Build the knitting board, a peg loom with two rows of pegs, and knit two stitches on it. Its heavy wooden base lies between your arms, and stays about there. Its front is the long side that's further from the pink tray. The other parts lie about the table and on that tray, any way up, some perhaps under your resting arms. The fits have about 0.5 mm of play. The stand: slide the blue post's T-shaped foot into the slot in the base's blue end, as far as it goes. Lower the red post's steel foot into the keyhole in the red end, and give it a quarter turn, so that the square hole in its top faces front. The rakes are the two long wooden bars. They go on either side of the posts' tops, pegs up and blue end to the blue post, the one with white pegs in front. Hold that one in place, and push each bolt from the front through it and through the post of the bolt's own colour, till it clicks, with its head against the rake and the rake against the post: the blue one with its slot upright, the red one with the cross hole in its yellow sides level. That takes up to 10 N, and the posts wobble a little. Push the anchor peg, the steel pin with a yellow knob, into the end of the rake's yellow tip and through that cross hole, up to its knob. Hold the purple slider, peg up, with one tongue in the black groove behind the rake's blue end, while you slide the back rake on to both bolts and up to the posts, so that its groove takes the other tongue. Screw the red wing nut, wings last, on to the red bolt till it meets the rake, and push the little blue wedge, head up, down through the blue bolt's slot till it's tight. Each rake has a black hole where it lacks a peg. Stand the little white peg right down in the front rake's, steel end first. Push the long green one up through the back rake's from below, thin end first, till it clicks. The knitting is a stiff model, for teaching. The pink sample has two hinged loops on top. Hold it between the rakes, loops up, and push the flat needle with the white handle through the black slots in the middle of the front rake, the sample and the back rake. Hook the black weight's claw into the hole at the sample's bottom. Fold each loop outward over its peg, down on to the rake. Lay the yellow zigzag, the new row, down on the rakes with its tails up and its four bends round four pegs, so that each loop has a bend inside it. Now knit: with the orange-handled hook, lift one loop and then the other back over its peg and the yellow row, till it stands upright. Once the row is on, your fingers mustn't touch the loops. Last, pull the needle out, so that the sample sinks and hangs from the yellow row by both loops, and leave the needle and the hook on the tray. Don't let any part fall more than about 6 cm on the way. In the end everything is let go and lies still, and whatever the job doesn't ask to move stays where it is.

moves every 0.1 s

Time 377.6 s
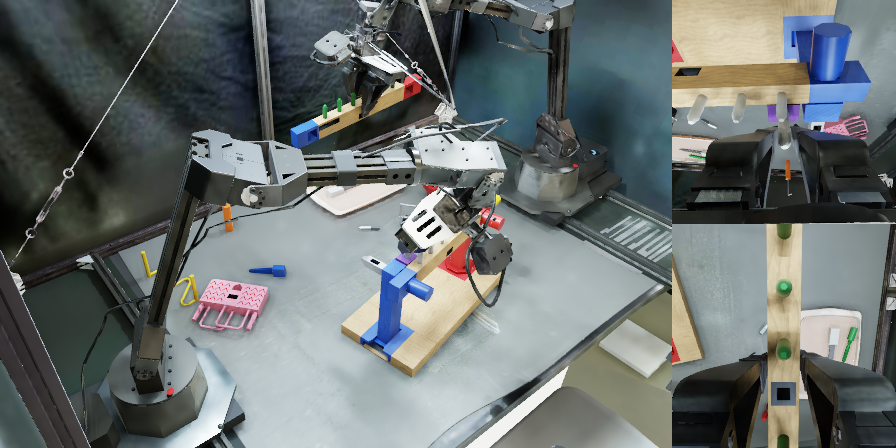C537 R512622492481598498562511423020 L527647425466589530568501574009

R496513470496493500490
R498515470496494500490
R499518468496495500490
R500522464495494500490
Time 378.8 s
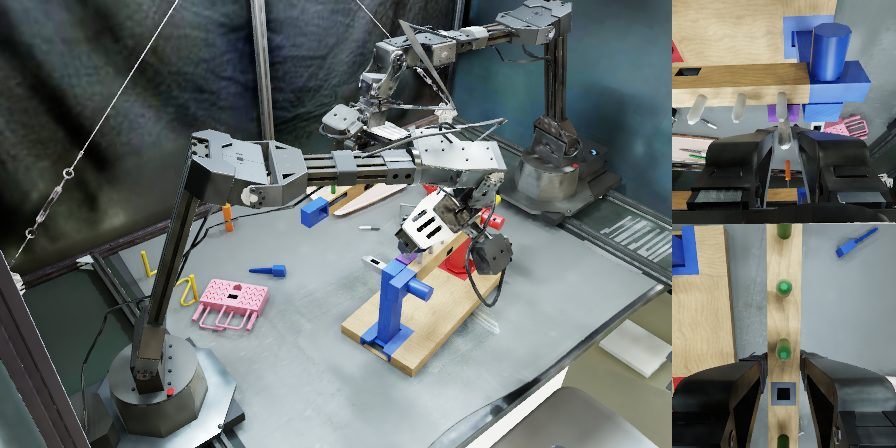C537 R514644464483597484573502432020 L527647425466589530568501574009

R510514479497498500490
R511512484
R512512487
R512512487
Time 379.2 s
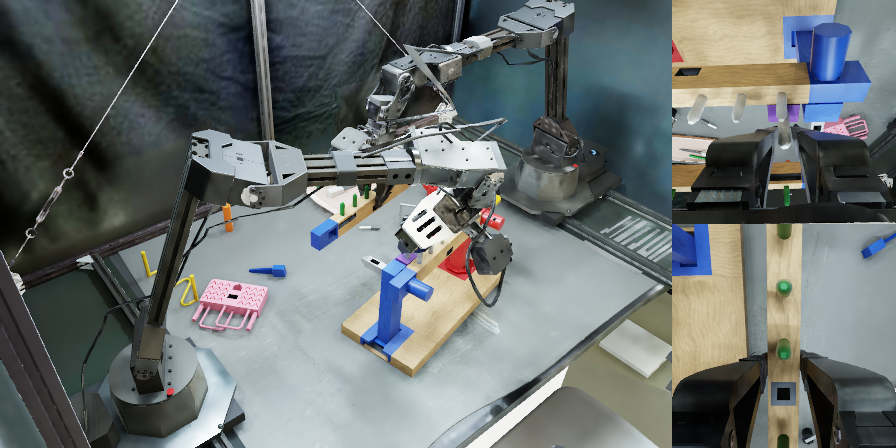C537 R517652460484597483574500433020 L527647425466589530568501574009

R512507486
R508501490
R506498493
R506496494
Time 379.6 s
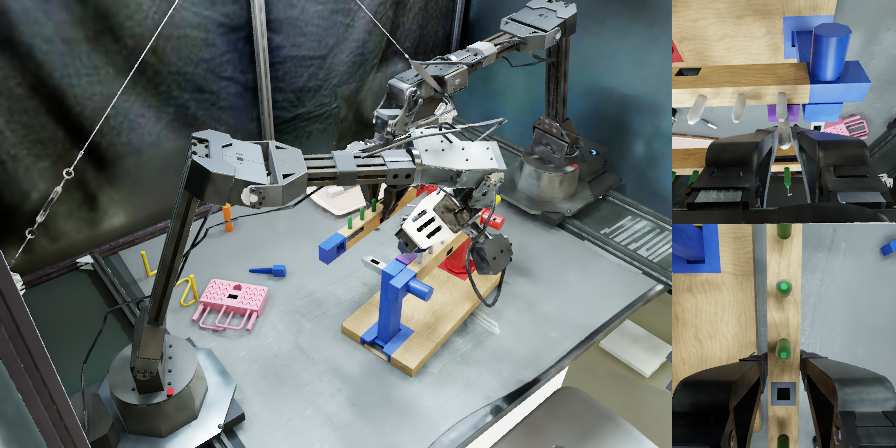C537 R520656457485597483575500433020 L527647425466589530568501574009

R507495493
R507494492
R507494492498500502490
R507494493
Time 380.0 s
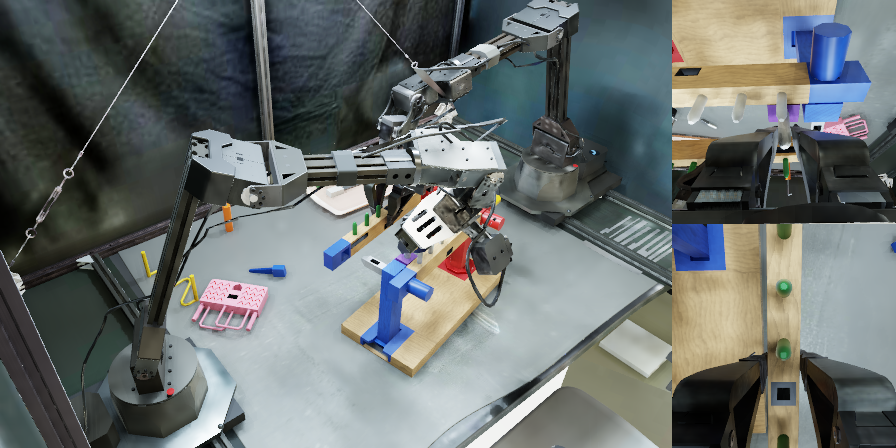C537 R522658456485598483575500433020 L527647425466589530568501574009

R505492494498500502490
R503491495
R502489496
R501489497
R501489497
R501489496
R501489497
R500489497498500502490
R500489496498500502490
R500489496498500502490
R500489496498500502490
R501489497
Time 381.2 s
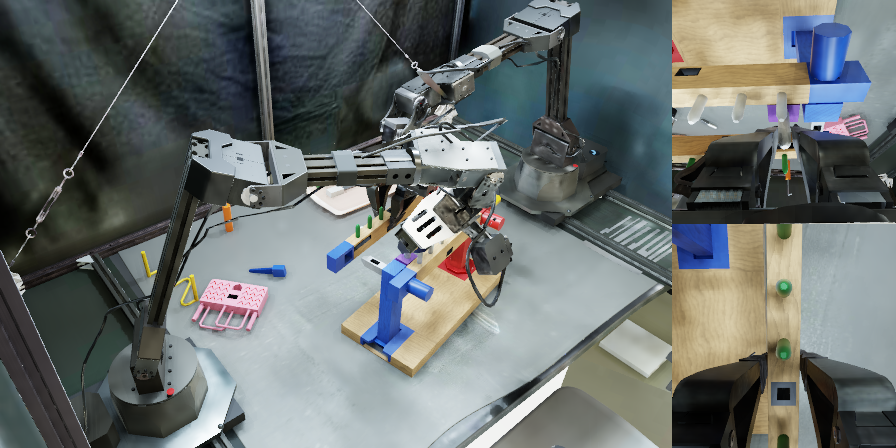C537 R523658455485597483575500434020 L527647425466589530568501574009

R500489496498500502490
R500491497
R500492497
R501492497
R500492497
R500492497
R500492497
R500492497
R501492497
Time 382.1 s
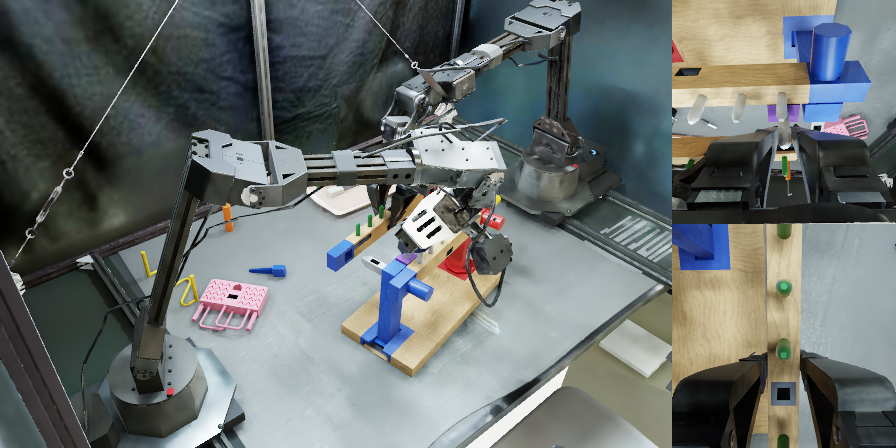C537 R523657455485597483575500434020 L527647425466589530568501574009

R500492497
R500493497
R500494498
R500494498
R500495498
R500496498
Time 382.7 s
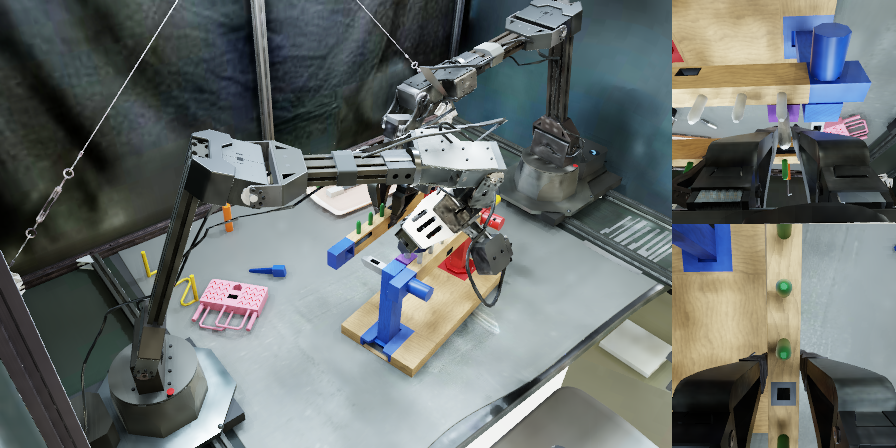C537 R524656455484597482575500434020 L527647425466589530568501574009

R500497499
R500497499
R500498499
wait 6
R502500498
R504499496499499501490
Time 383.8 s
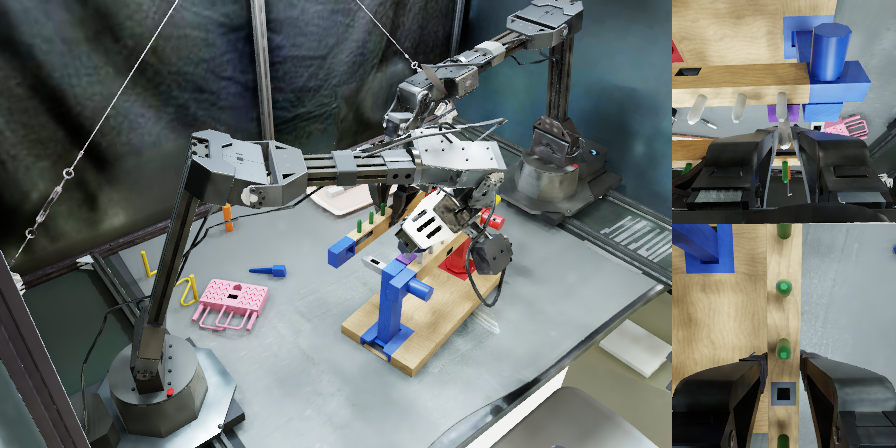C537 R524655454484597482575500434020 L527647425466589530568501574009

R506499495
R505501497
R504504500
R503505502
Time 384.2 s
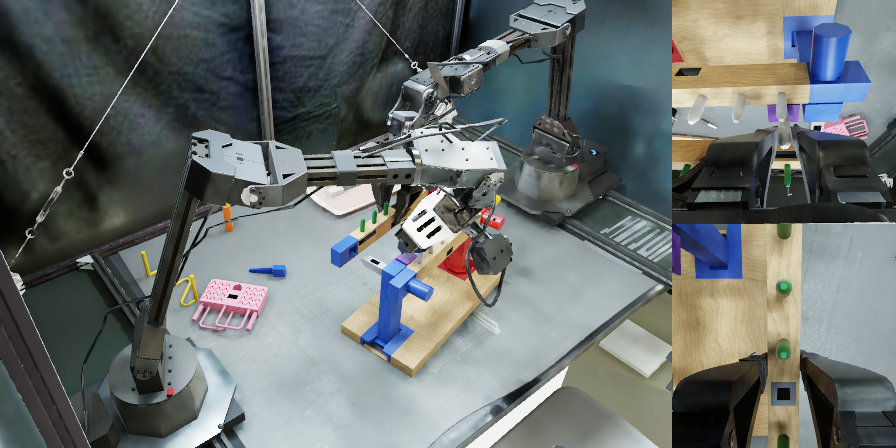C537 R525654453483596480576500434020 L527647425466589530568501574009

R503505502
R502504502
R501503502
R501503502
R501503501
R501503501
R501503502
R501503502
R501503501
R501503501
R501503501
R501503501
R503504500500499498490
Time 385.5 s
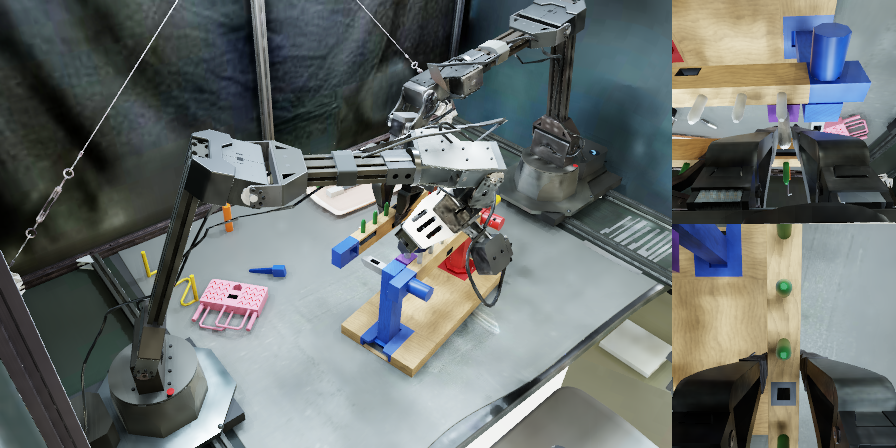C537 R525655453483597480575500434020 L527647425466589530568501574009

R505505499
R504504500
R503504501
R501503501
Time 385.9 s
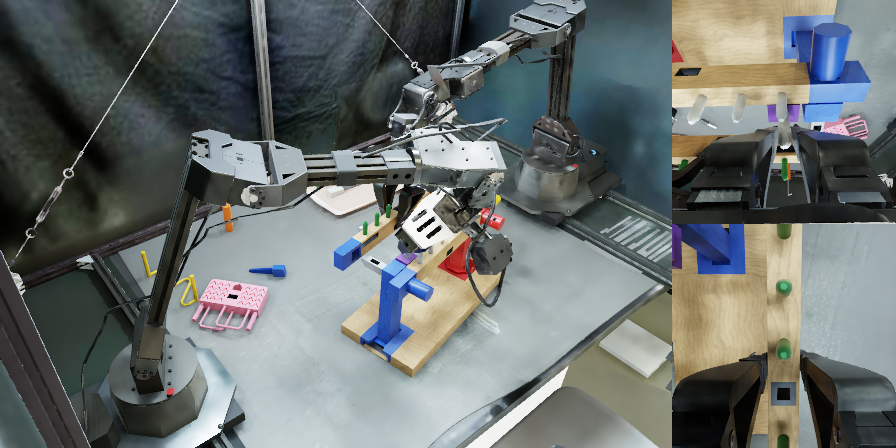C537 R526656453484597480575499434020 L527647425466589530568501574009

R501502500
R501502500
R501502500
hold
hold
R501502500
hold
R501502500
hold
R501502501
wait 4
R505501496
R507501493
R507500493
R506499495
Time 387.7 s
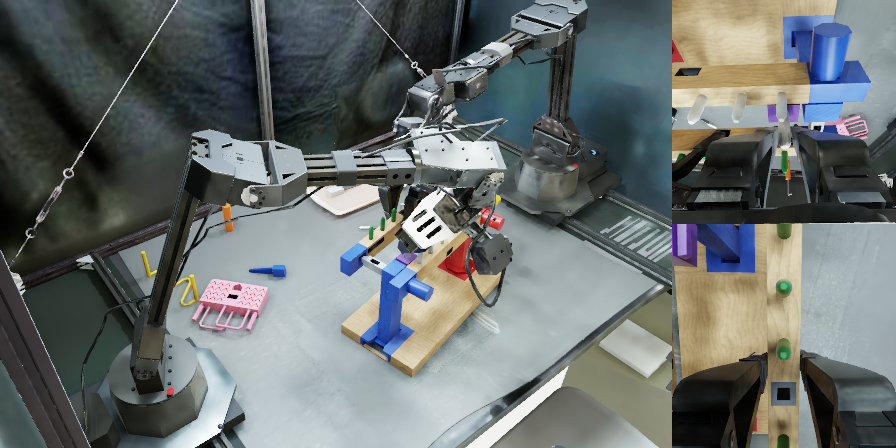C537 R528656450485597480576499436020 L527647425466589530568501574009

R505498496
R504499497
R505499496
R505498496
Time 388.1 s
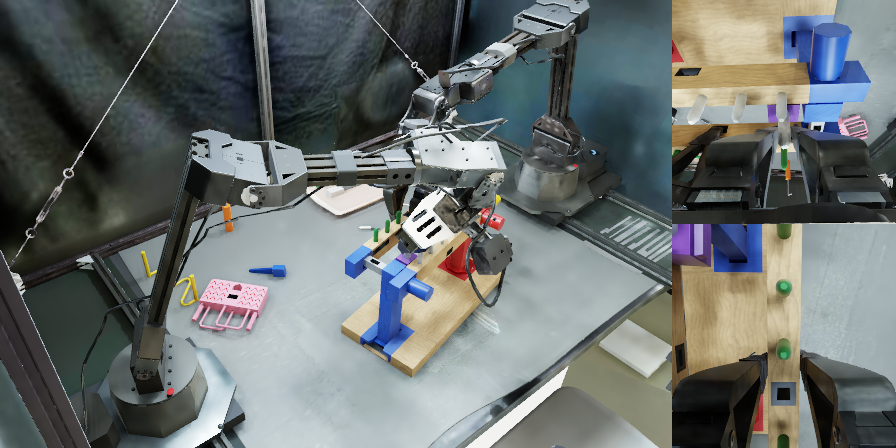C537 R530656449485597480576499435020 L527647425466589530568501574009

R504498496
R503499498
hold
hold
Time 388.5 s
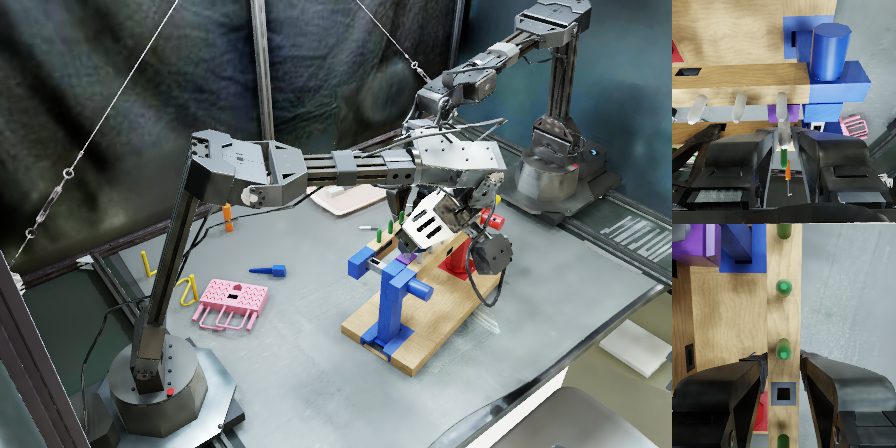C537 R531656448485597480576499435020 L527647425466589530568501574009

hold
hold
R502500498
R504499496
R505500496
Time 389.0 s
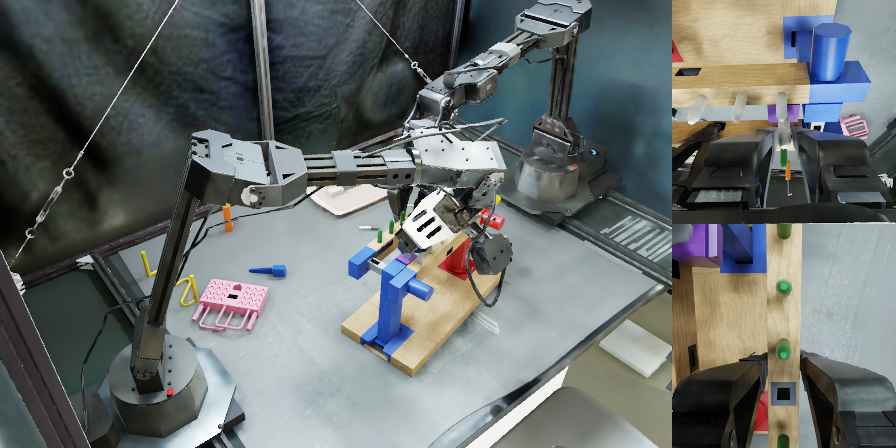C537 R532656448484597480576499435020 L527647425466589530568501574009

R506499495
R507500494
R506500495
R503500497
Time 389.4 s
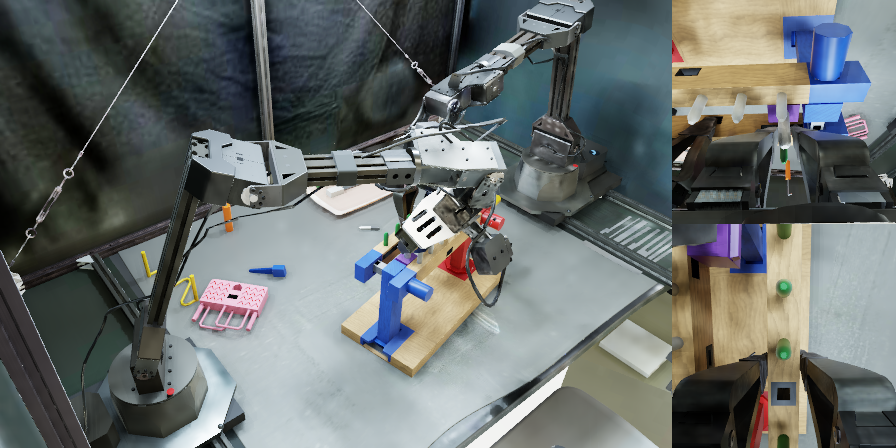C537 R534656446485597480576499435020 L527647425466589530568501574009

hold
hold
hold
R502500499
R504500497
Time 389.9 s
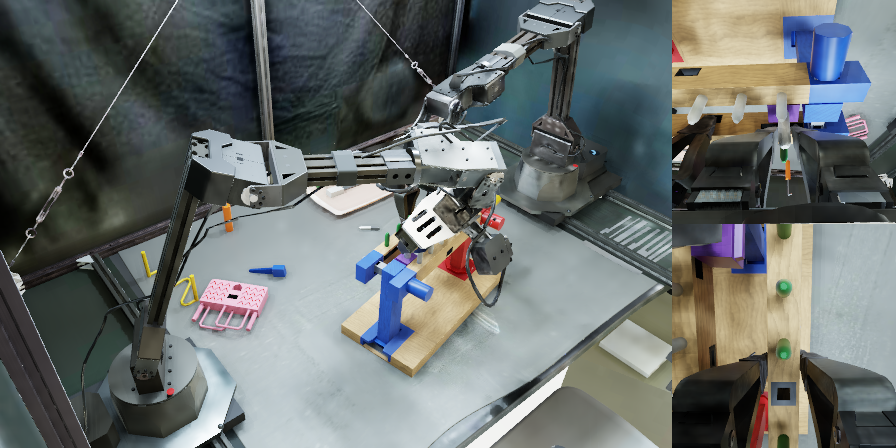C537 R535656445484597480576499435020 L527647425466589530568501574009

R504500496
R505500496
R506500495
R505500496
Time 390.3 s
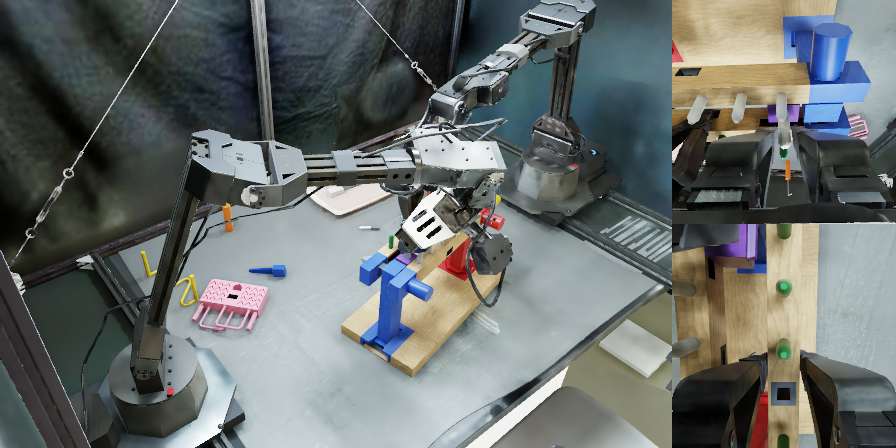C537 R536656444484597480576499435020 L527647425466589530568501574009

R503500497
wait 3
R504501496500499500490
R507500494
R508501493499498500490
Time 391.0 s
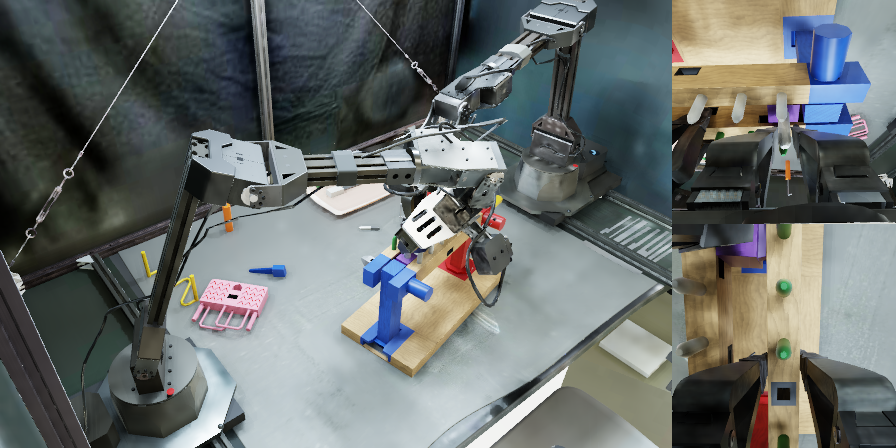C537 R537656443484597480576499435020 L527647425466589530568501574009

R508502494
R505500496
R505500496
R505500496
R505501496
R504500496
R505501496
R505501496
R505501496
R505501496
R505501496
R504501496
R504501496
R504500496
R504500497
R503500498
R500500499
R500501500500500500490
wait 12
L500499500
L501499499
L501499500500500500519
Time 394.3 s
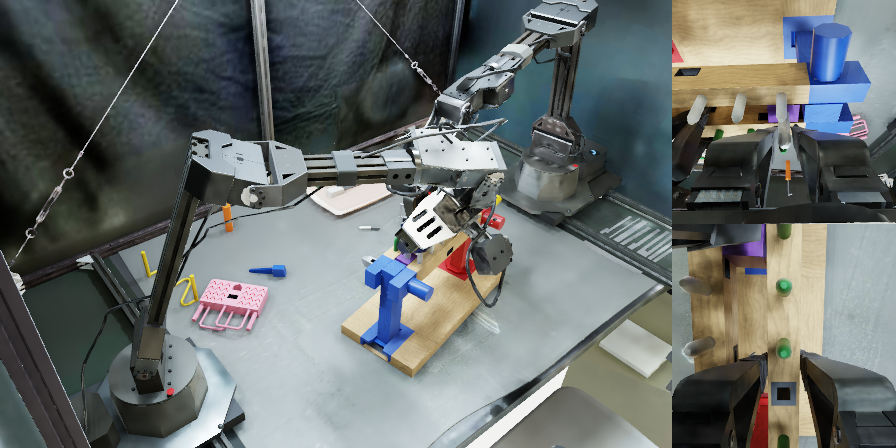C537 R538656442484597479576499435020 L527647425466589530568501574011

L501499500500500500518
L501499500500500500514
L501500501
hold
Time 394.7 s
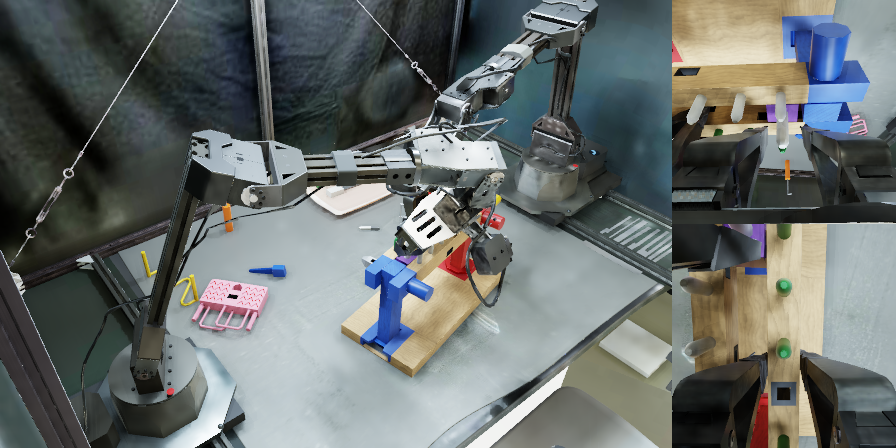C537 R538656442484596479576499435020 L527647425466589530568501574027

hold
hold
L502500500
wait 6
L505490496
L509479492
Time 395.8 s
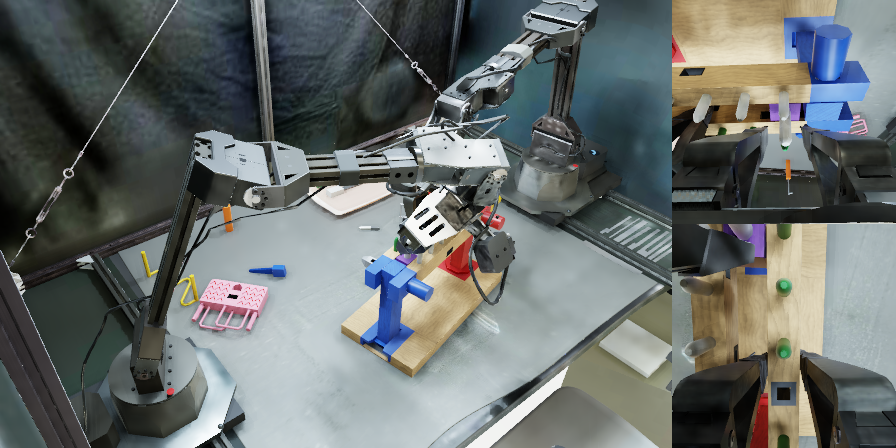C537 R538656442484596479576499435020 L529645424466589530567501574027

L508467483497503498500
L505460477493505496500
L497454473489508492511
L490447471487510489511
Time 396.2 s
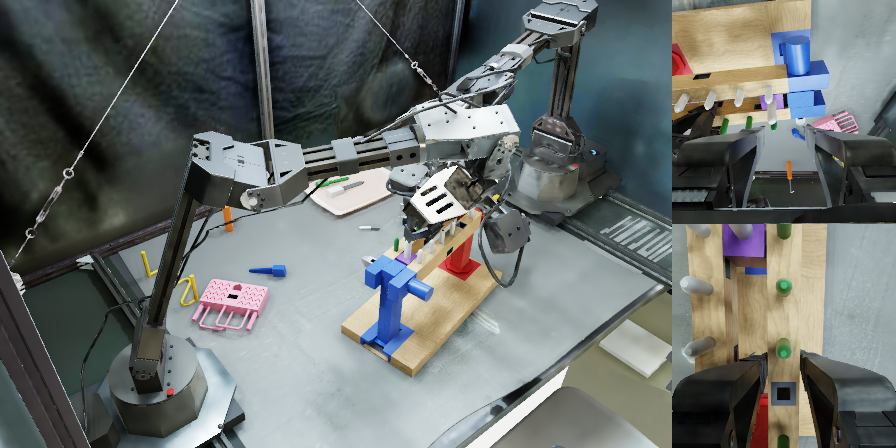C537 R538656442484596479576499435020 L530632417472593524573505568034

L482442481488505485506
L478442491488499483500
L475456509492489486500
L474470524495482490500
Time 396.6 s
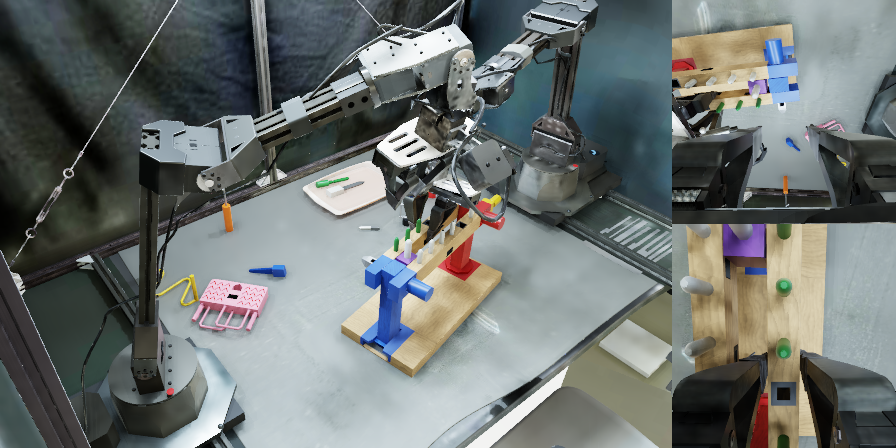C537 R538656442484596479576499435020 L523616415487598512571501570037

L474485531498480495500
L474493533500480498500
L480497525500485499500
L479503524501487502500
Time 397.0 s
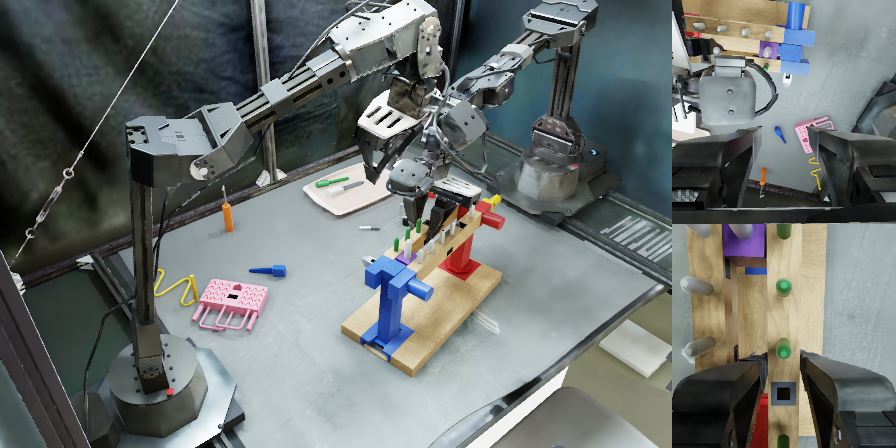C537 R538656442484597479576499435020 L515613425488599509555499584037

L476507526503487503500
L472508531504486503500
L479506523503490502500
L478507523504492502500
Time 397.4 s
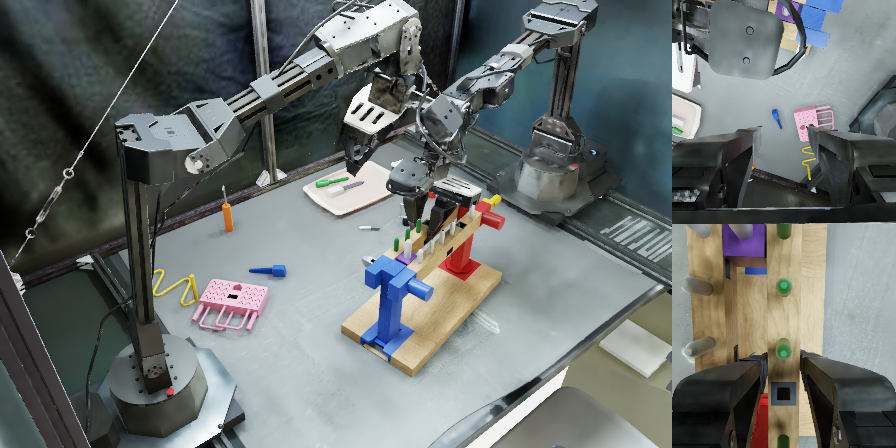C537 R538656442484597479576499435020 L508615434483598511544498590037

L476509524505493502500
L472511530506492503500
L478507523505493502500
L477508523505494503500
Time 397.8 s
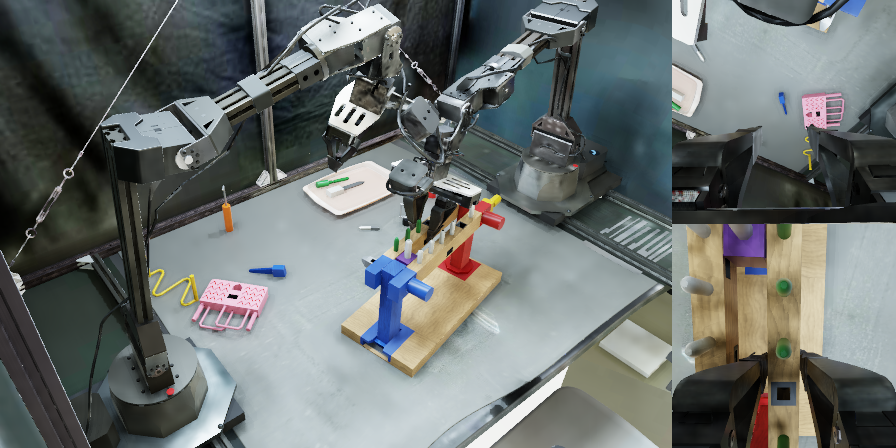C537 R538656442484597479576499435020 L501618443480597515537493593037

L474509524506495503500
L469511528506494503500
L475508521505495502500
L475509520505496503500
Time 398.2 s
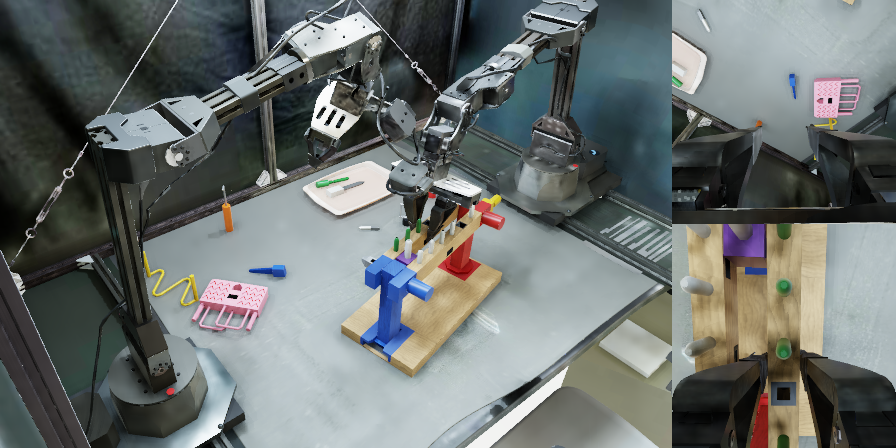C537 R538656442484597479576499435020 L492621451476595520532488594037

L472511522505497504500
L467513525506496504500
L474510519505496503500
L477515517504497504500
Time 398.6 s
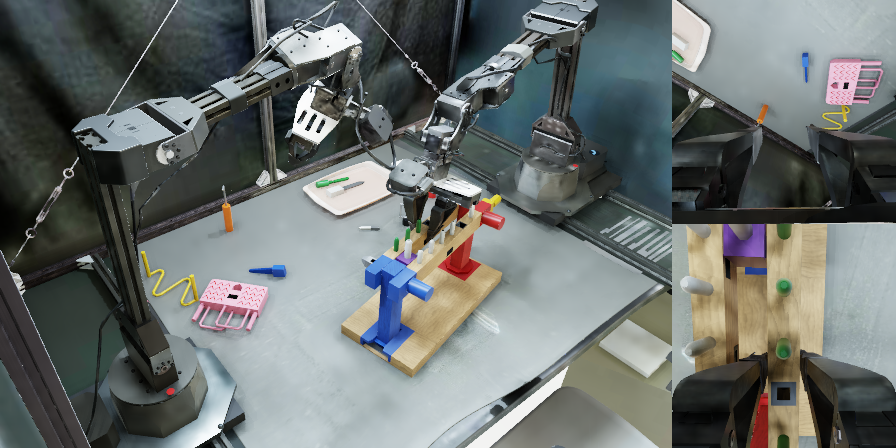C537 R538656442484597479576499435020 L484625458471592525529483594037

L477522518503497505500
L475526519503497505500
L482533515501496504500
L491539510498496503500
